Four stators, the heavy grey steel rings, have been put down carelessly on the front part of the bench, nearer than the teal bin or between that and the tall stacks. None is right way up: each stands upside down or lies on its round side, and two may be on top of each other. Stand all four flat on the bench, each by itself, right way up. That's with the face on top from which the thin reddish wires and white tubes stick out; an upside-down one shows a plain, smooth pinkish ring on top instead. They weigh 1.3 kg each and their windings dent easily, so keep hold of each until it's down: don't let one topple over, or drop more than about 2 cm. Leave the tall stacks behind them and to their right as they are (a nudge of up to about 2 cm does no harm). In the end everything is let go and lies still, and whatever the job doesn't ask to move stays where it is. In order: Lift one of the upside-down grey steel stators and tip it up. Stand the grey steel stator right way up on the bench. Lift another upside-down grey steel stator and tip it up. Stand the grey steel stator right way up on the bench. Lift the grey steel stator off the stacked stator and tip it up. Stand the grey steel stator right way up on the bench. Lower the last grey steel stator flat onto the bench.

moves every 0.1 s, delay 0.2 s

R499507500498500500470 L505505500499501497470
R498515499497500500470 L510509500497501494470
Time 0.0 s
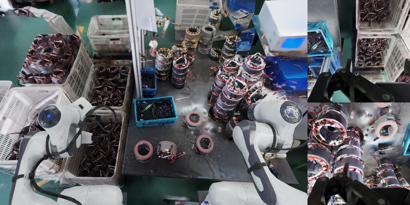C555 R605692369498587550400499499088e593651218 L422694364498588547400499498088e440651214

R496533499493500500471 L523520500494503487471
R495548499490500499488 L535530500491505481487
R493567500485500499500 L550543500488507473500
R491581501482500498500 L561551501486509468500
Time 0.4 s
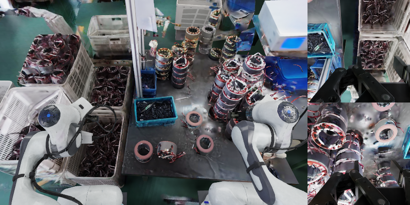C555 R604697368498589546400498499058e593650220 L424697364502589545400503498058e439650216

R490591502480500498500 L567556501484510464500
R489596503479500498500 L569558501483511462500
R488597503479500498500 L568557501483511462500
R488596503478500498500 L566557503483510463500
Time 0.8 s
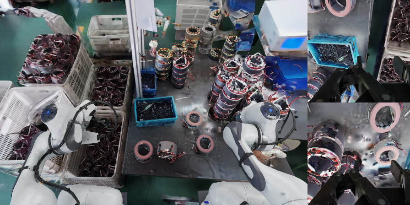C555 R602720366498595530400499498058e593641229 L440711362532590530406533502058e428644223

R489586504480500498500 L558551505485509468500
R491577505482501498500 L551547506487507473500
R493557506486501498500 L537535506491505480500
R494540508490501499500 L526524507494504486500
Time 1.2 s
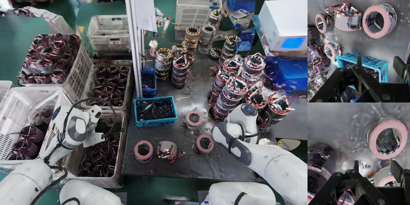C555 R599748365498599510400499497058e594628253 L460727360566575510425566501058e415636240

R495520509495501499500 L514511509498502492500
R496506509 L507502509500501495500
R496498508 L503497508501501497500
R496495506 L502495507502500497500
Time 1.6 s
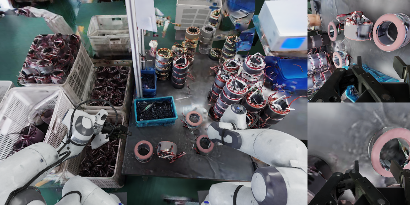C555 R598761365500600499400499496058e594624272 L468736360575566501434575497058e412631256

R496495505 L503495506502501497500
R496495504 L504495505502501497500
R496496503 L503496504501501497500
R497497502 L503498502
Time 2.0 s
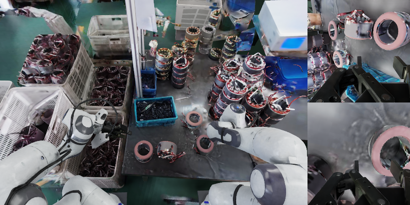C555 R598761366500600499400500496058e594624274 L468736361576565501435576497058e412631257

R498498500
hold
hold
hold
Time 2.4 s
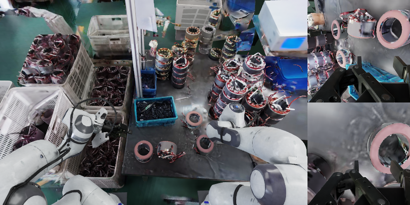C555 R597761367500600499400500497058e594624274 L468735362577564501436577498058e411631258

hold
hold
hold
hold
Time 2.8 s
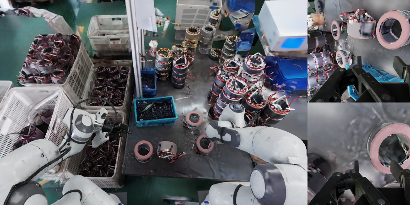C555 R597761367500600500400500497058e594624274 L468735362577564501436577498058e411630258

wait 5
R500500498
R500501498
R499506496
R498511495
R497524493
R495535494
R495546496
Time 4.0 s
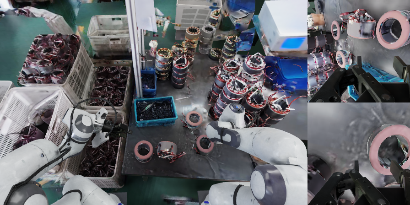C555 R597762366499600499400499498058e594624274 L468735362577564501436577498058e411630258

R496554499
R498554502
R500551505
R501541506
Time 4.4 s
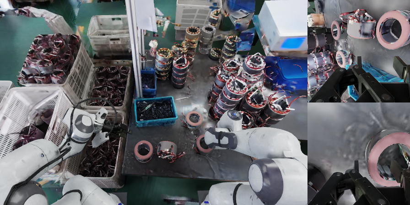C555 R595770363499600501400499498058e594623280 L468735362577564501436577498058e411630258

R502531507
R502522509
R502517510
R501513510
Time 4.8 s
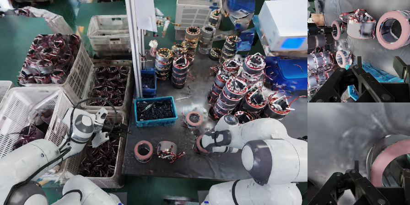C555 R595780362499600499400499499058e594624292 L468735362577564501436577498058e411630258

R501511509
R501509509500498500460
R502507509500498500460
R502507508500498500460
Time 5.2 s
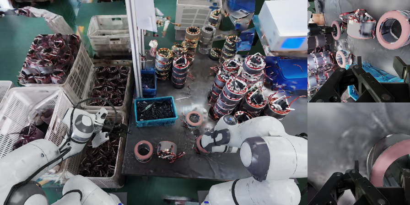C555 R595781362499600499400499500058e593625294 L468735362577564501436577498058e411630258

R502507508499497500461 Le505499499
R502504507499497499474 L505495500501500497505e502499499
R502500506499497499475 L509491499501500493505
R502490506499497499475 L520481498501500485505
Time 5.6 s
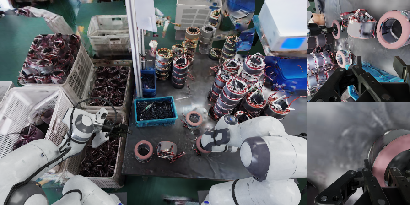C555 R595781363499600500400499500025e593625294 L469735362577563501437577498058e411630258

R502481506499497499475 L529473498502500478500
R498468506499497501490 L541461498503500468500
R495455508501497503490 L551453498503501461500
R484445509502498509490 L551452497503501461500
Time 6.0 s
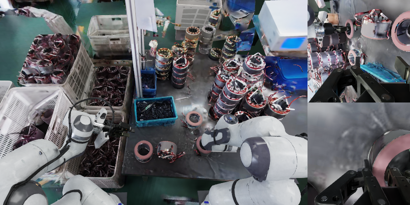C555 R595780362498600497400498500025e593624293 L475729362586550502450586498063e410631259

R474439511504498514490 L548456496502501464500
R459440510504498523490 L537467496502501473500e479506523
R448444510504498529490 L528476495501501479500e486505519
R441448509504498533490 L516488495500501488500
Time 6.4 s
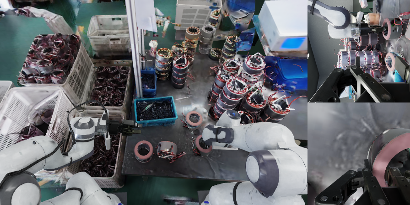C555 R590771361491599494400491500025e595624283 L489715361599514502486599500063e404632265

R438451509503499535490 L508497496499500494500
R437453510503499536490 L503503496
R437452511503500537490 L502504496
R437451512503500537490 L502505496
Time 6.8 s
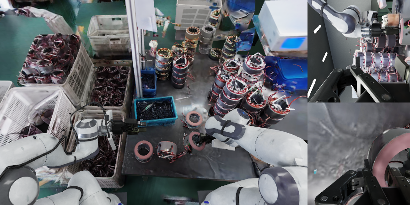C555 R573761359460592495408460500025e600624273 L494709361600501502499600500063e402633269

R437450513502501538490 L502505496
R437449514502501538490 L502504496
R438450515502501538490 L503503497
R440453516501501537490 L502502498
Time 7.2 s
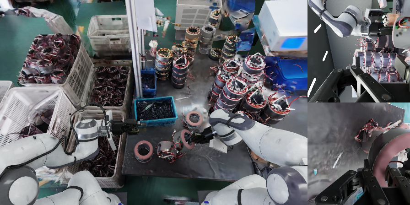C555 R553753357431572495428430500025e605624274 L494710361600500502500600500063e401633269

R441457517500502537490
R443464518500502536490
R444470518500502535490 Le504498501
R451479519500501530490 Le505497501
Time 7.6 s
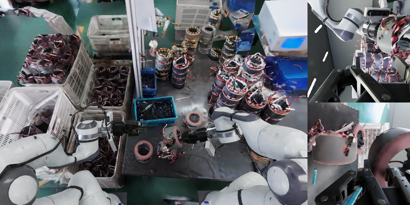C555 R533740355408540495460408500025e605625281 L495710360600500502500600499063e401633269

R457485520500501526490
R469492520500500520490
R478495520501500515490
R488496518501500510490
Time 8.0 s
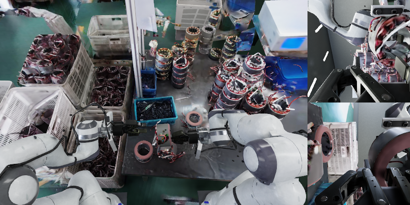C555 R517734355401510496490401501025e594625296 L495710360600499502501600499063e401633270

R495493516501500506490
R498489514501501505490
R500486513501501504490
R499484511502501505490
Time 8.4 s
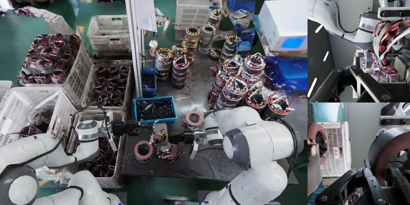C555 R513737357400503496497400502025e584628306 L495710360600499502501600500063e401633269

R500484510501500504490
R500487509501501504490
R502491507
R503495505
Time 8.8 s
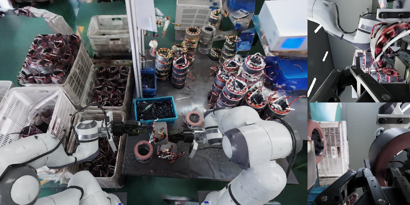C555 R513735358400501496499400500025e584628306 L495710360600500502500600499063e402633269

R504498502
R503500501
hold
hold
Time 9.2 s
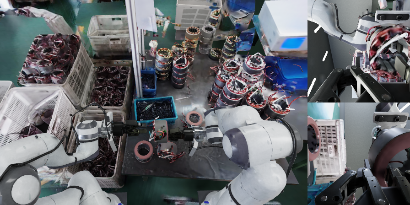C555 R513733360400499497501400500025e584628306 L495711360600500502500600499063e403632270

hold
R500500498
R500500498
R500501498
R500501498
R500500498
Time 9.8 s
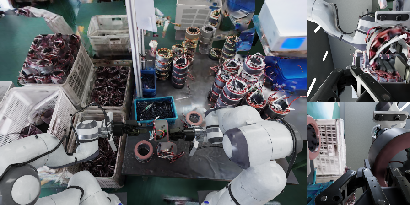C555 R513733360400499497501400500025e584628307 L495711360600500502500600499063e403632270

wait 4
L506499501
L511499501
L523500502
L533501502
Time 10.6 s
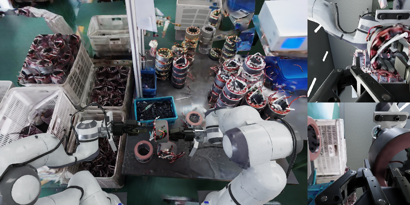C555 R513734360400499497501400501025e584628307 L495710360600500502500600499063e403632270

L540505502499501502500
L543509502499501503500
L539511502499501503500
L533511502499500504500
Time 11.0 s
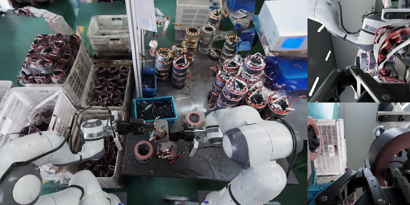C555 R513734360400499497501400501025e584628307 L501707361600497503503600499063e403632272

L523511504500500504500
L516509504500500504500e512495512
L510508504
L509507504
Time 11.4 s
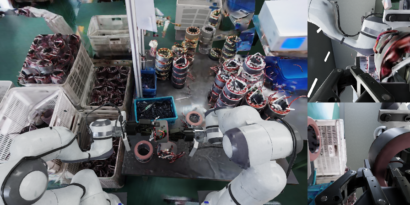C555 R513734360400499497501400501025e584628307 L512708360600497502503600498063e407630277

L507507503
L506507503
L503507502500500502460
L500506502500500502460
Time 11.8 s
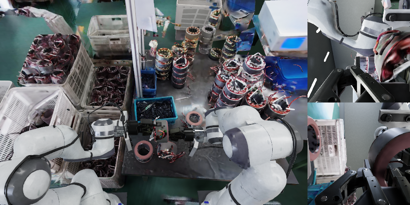C555 R513734360400499497501400501025e584628307 L514708360600498502502600498063e408630278

L500506502500500502460
L500506502500500502460
R500503500 L500503502500500501470
R500504499 L500502501500500501474
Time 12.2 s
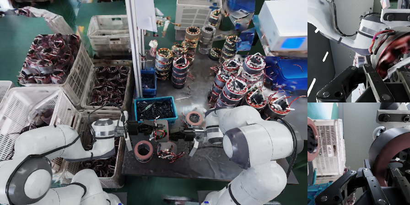C555 R513733360400498497502400501025e584628306 L514710361600499502501600498028e409629279

R500504499 L500502501500500501474
R500504499 L500502501500500501474
R500504499 L500502501
R500504499 L500502501
R500504499 L500502501
R500503499
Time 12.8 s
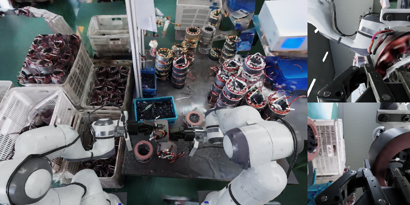C555 R513733360400498497502400501025e584628306 L514710361600499502501600498027e409629279

R500502499
hold
R501501499500499500540
R502501499500499500540
